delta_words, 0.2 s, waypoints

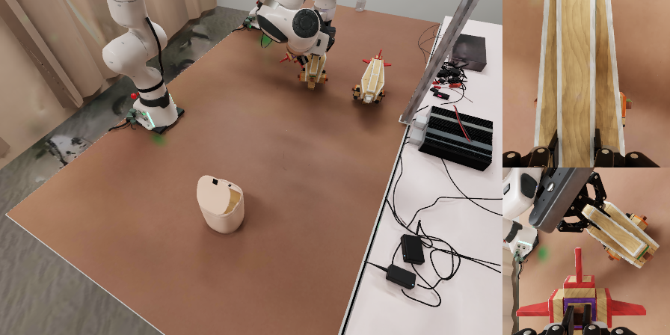R 150 550 996, 8 64 77, 48 65 -59, 13. L 281 689 1200, 0 100 1, -97 -1 24, 32. Camera 848, -3 78 62, 100 3 0

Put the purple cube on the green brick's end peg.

R tipaway 0 close 13 L down 3 tipaway 0 close 32
